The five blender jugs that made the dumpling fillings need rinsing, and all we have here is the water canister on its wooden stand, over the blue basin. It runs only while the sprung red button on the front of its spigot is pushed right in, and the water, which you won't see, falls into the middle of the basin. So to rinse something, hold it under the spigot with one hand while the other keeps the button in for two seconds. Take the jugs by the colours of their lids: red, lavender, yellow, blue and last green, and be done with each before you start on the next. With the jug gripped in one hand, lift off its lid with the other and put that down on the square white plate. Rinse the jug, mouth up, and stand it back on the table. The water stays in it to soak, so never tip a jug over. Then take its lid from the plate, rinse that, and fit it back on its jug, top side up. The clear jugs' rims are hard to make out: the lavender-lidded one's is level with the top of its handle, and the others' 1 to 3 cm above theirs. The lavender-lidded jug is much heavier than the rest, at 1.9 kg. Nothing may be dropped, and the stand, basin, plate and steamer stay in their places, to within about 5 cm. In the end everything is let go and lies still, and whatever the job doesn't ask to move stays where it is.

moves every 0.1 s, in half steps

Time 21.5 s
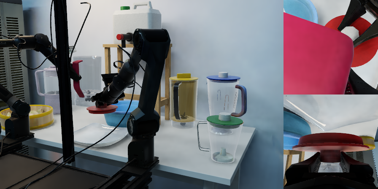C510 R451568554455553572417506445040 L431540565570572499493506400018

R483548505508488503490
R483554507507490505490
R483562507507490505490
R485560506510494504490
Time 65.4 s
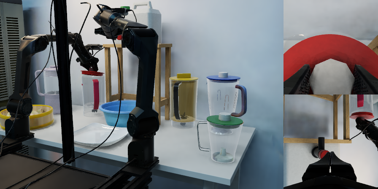C510 R466495589513532594401506512000 L430541659531578555585504447041

L507522509
L507514507
L509506507
L509506509
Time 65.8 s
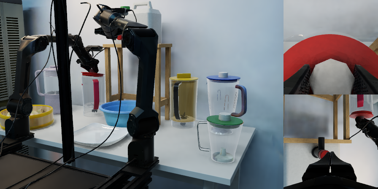C510 R466495589513532594401506512000 L430542660531577556585504447041

L510506512
L512506514
L511508510505500495490
L507510505511500492490
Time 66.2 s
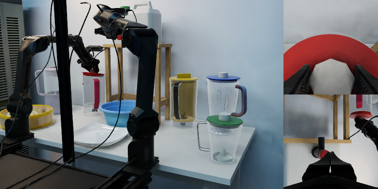C510 R466495589513532594401506512000 L431542662532575557585504447041

L506512503516500488490
L504514499518500487490
L503514496520500487490
L501514494518500487490
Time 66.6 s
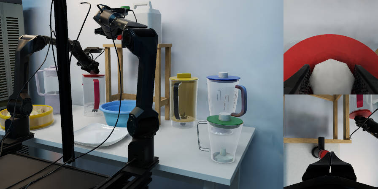C510 R466495589513532594401506512000 L431544662537567565585504448041

L501510492511500492490
L499506492507500495490
L499504492
L501504494
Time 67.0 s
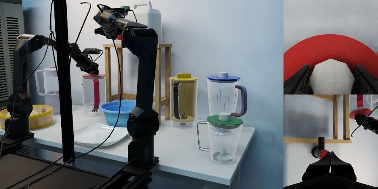C510 R466495589513532594401506512000 L431544662538563568585505448041

L501504494
L501504494
L501504494
L501502496
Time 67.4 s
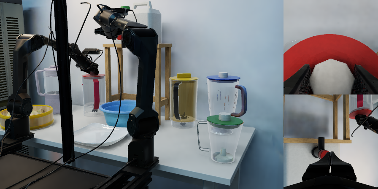C510 R466495589513532594401506512000 L431544662538562568585505448041

L501502496
L500504498
L500504498
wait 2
L500502498498500500526
L500504498498500500526
L500502500498500500522
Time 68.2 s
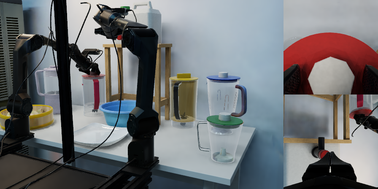C510 R466495589513532594401506512000 L431545661539563568585504448063

L502498500
L498486498
L497476493
L494456489
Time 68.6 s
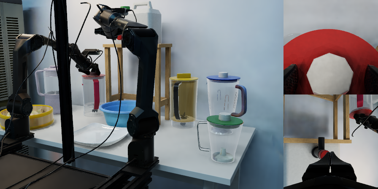C510 R466495589513532594401506512000 L430545660539564566585503448066

L490434484
L464432484503500505500
L437442486500502510500
L436458492500502510500
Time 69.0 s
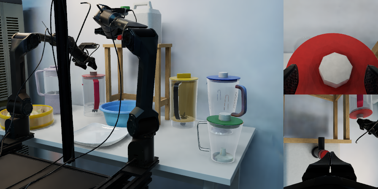C510 R466495589513532594401506512000 L425536657537565566585505447066

L430472495500504512500
L424480496500504514500
L413482497499504516500
L438484496500504512500
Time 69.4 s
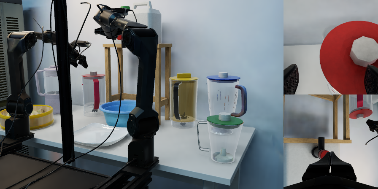C510 R466495589513532594401506512000 L412534657533569564583510446066

L438486496502504511495
L430488495502504511495
L416488495502506514500
L436494494500506510500
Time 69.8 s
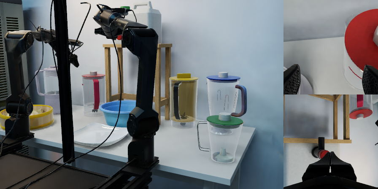C510 R466495589513532594401506512000 L400532656530571564582516444061

L436500492498504510500
L428500493498502510500
L416502491500502514500
L438500492500502510500
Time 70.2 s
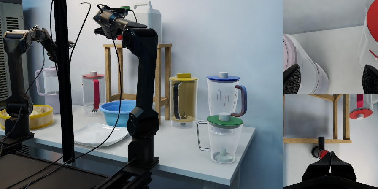C510 R466495589513532594401506512000 L390532656527572563580519444061

L438504492498502510495
L430506493499500508495
L416508493499498508500
L438506494499500506500
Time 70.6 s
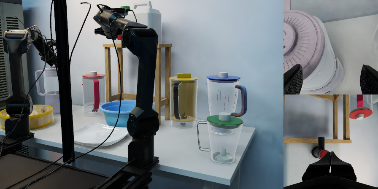C510 R466495589513532594401506512000 L377533655523574563579524444057

L440510497497496504500
L433516500495492503500
L419524501494488501500
L439522503494492501500
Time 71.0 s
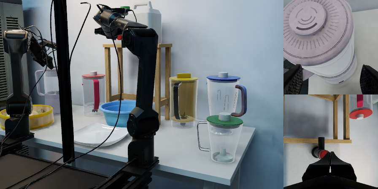C510 R466495589513532594401506512000 L365534655518575564581525448057

L442528509494486497494
L437534514493480493494
L428538519494476489500
L427536527497470483500
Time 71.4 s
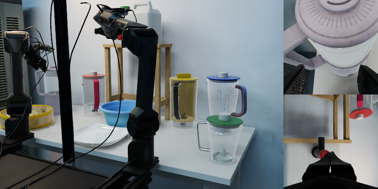C510 R466495589513532594401506512000 L356539656515576563587520455052

L438532531499468482500
L453524529499472482500
L461520528501472482494
L467516527501476484494
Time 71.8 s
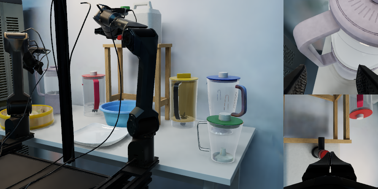C510 R466495589513532594401506512000 L349544660513576564594511468048

L472512526502478486500
L474508522502480488500
L479502519503486492500
L481502517503486492500
